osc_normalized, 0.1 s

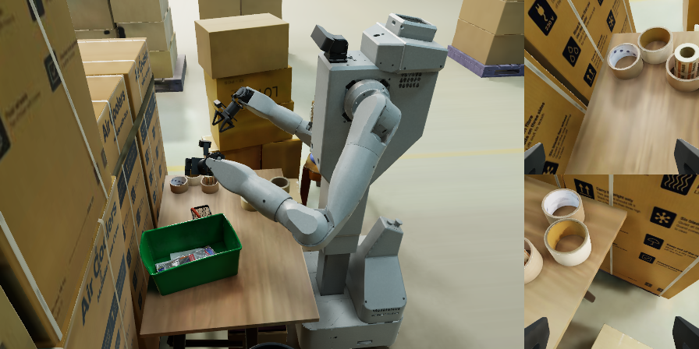R 526 -485 221, 70 31 -65, 41 -91 0, 79. L 616 -24 275, 40 -73 -56, -91 -26 -31, 87. Camera 502 1334 1161, -9 -82 -56, -99 11 0

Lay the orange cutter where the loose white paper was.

[0.000, 0.000, 0.000, 0.000, 0.000, 0.000, -0.78, 0.003, -0.047, -0.006, -0.040, 0.056, 0.053, -0.96]
